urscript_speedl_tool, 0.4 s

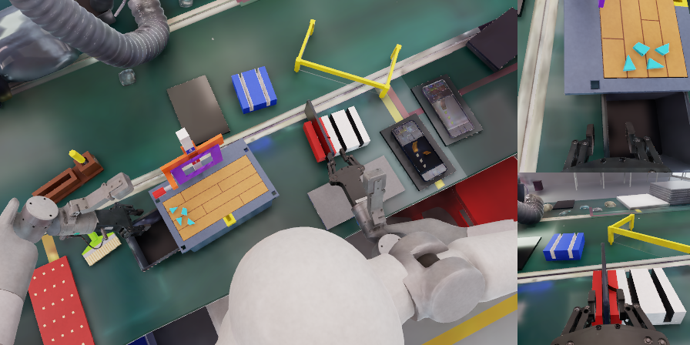R 197 938 324, -35 16 92, 94 1 35, 25. L -293 971 172, 57 81 16, 51 -19 -84, 39. Camera 1037, 0 96 29, 100 0 0

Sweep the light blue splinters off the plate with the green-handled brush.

speedl(in_tool([0.000, 0.000, 0.000, 0.00, 0.00, 0.00]), a=5) # right
rq_move(162) # right
speedl(in_tool([0.013, -0.006, -0.095, 0.27, 0.05, -0.45]), a=5) # left
rq_move(111) # left
